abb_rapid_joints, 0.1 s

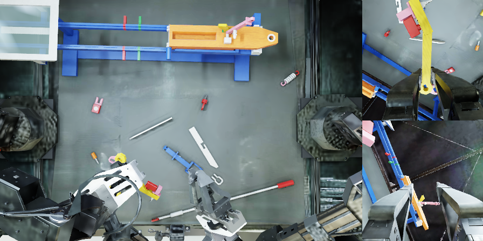R joints 40 19 6 -91 103 47, -90 -43 299, 86 49 10, 11 -37 92, 31. L joints -21 -1 -9 14 91 37, -80 102 286, 17 -22 -96, -50 82 -28, 11. Camera 10 -13 839, 2 0 -100, 0 -100 0
T_ROB_R: MoveAbsJ [40.2,19.3,5.9,-90.6,102.6,46.8], vmax, fine, tool0;
T_ROB_R: g_MoveTo 31.4;
T_ROB_L: MoveAbsJ [-21.5,-1.5,-9.2,14.0,90.8,37.4], vmax, fine, tool0;
T_ROB_L: g_MoveTo 11.1;

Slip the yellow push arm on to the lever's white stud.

T_ROB_R: MoveAbsJ [39.3,20.5,7.5,-91.2,102.6,47.3], vmax, fine, tool0;
T_ROB_L: MoveAbsJ [-19.0,-0.9,-11.0,10.2,92.4,35.3], vmax, fine, tool0;
T_ROB_L: g_MoveTo 0.0;
